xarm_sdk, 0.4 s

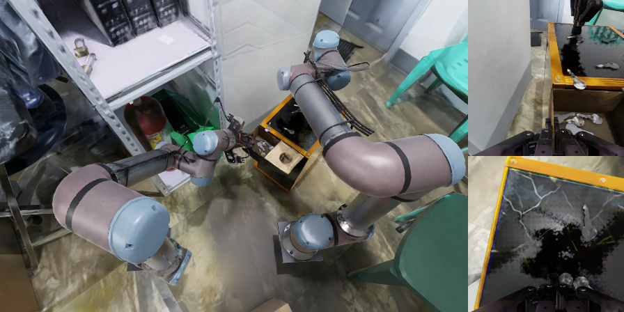R 537 -376 426, -1 0 -100, -84 54 0, 0. L 401 -127 389, 48 -55 -68, -71 -70 6, 4. Camera -144 -40 1262, 46 -2 -89, -5 -100 -1
right.set_servo_cartesian([537.4, -375.6, 426.2, 179.8, -0.4, -122.9])
right.set_gripper_position(0)
left.set_servo_cartesian([401.3, -127.2, 388.7, 174.9, -46.6, -41.9])
left.set_gripper_position(35)

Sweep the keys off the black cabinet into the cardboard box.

right.set_servo_cartesian([481.2, -325.7, 426.7, 180.0, 0.0, -128.6])
left.set_servo_cartesian([401.5, -126.8, 388.4, 174.9, -46.6, -41.9])
left.set_gripper_position(0)
